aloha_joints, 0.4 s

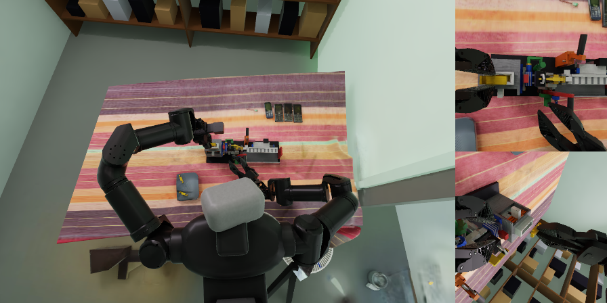R joints 133 -127 -72 -113 -18 -5 -48, 374 -24 141, 78 60 -17, 59 -64 49, 28. L joints 66 149 53 -102 64 39 -35, 453 87 195, -2 -25 -97, -100 7 0, 16. Camera 66 0 1286, 30 0 -96, -5 -100 -2
[1.149, 2.597, 0.931, -1.780, 1.111, 0.679, -0.611, 0.17, 2.329, -2.222, -1.254, -1.976, -0.306, -0.083, -0.829, 0.31]

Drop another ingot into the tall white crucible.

[1.172, 2.615, 0.935, -1.758, 1.109, 0.671, -0.599, 0.00, 2.329, -2.222, -1.254, -1.976, -0.306, -0.083, -0.829, 0.31]
